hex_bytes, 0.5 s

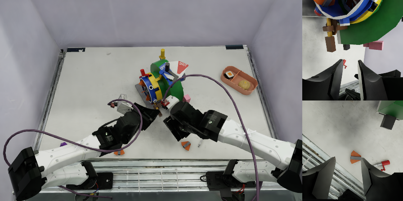R 92 812 342, -36 81 46, 74 -5 67, 47. L -6 780 398, 44 37 82, 47 -87 14, 27. Camera 971, -2 86 51, 100 2 0

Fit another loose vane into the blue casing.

5178718AD81377A88F5B76837F26DD81E7D282AA9D
